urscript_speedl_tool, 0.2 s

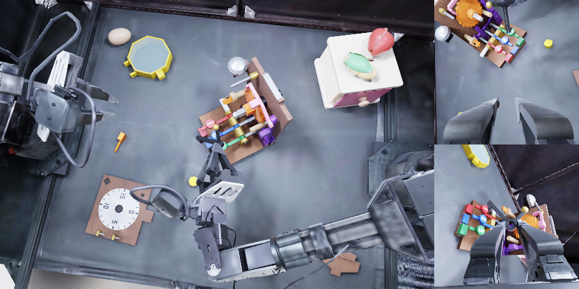R -14 549 117, -7 31 95, 45 -84 30, 16. L -213 503 193, 64 77 6, -37 37 -85, 17. Camera 718, -1 97 23, 100 1 0

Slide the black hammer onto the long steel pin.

speedl(in_tool([0.011, 0.038, 0.080, 0.05, -0.34, -0.58]), a=5) # right
rq_move(255) # right
speedl(in_tool([-0.001, 0.001, 0.001, -0.01, 0.00, 0.02]), a=5) # left
rq_move(186) # left
